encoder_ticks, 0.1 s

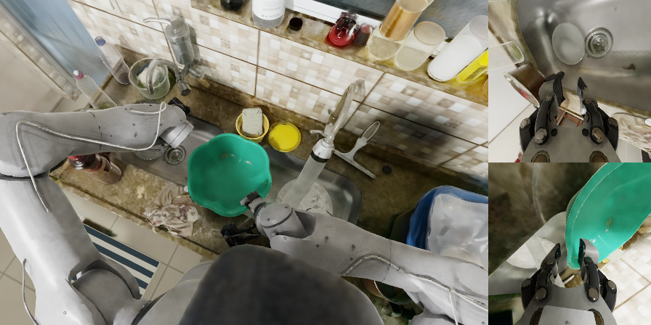R joints 11 -70 -13 -115 -51 -37 49, 328 85 82, 25 40 -88, 45 76 47, 34. L joints -45 -44 69 -99 -14 31 -55, 412 464 61, 9 49 -87, -15 -86 -50, 21. Camera 175 41 872, 32 14 -94, 41 -91 0
2171,1248,1899,742,1463,1626,2611,34,1537,1543,2837,918,1894,2400,1420,21

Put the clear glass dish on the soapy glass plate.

2161,1238,1894,754,1452,1630,2606,34,1537,1543,2837,918,1894,2400,1420,21
